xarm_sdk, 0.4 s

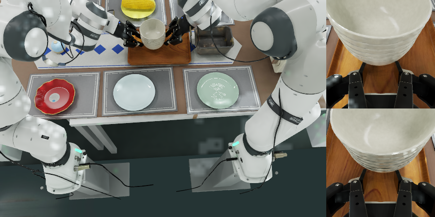R 509 -66 47, 2 65 -76, 100 -2 1, 47. L 511 57 40, 1 -74 -68, -100 0 -1, 47. Camera -257 -12 931, 41 -2 -91, -5 -100 0
right.set_servo_cartesian([508.8, -66.1, 46.5, 179.2, -40.9, 89.6])
right.set_gripper_position(457)
left.set_servo_cartesian([511.0, 57.3, 39.8, -179.2, -47.4, -90.4])
left.set_gripper_position(458)

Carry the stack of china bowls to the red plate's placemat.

right.set_servo_cartesian([508.2, -34.2, 52.7, 180.1, -41.6, 89.6])
right.set_gripper_position(462)
left.set_servo_cartesian([509.0, 28.8, 51.9, -180.2, -47.9, -89.6])
left.set_gripper_position(455)
